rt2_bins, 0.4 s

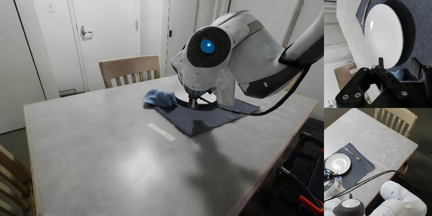R 528 62 89, 52 -64 -57, -35 44 -82, 54. Camera 190 518 312, 66 -59 -47, -64 -76 5

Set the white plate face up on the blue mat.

0 125 131 150 128 127 128 0
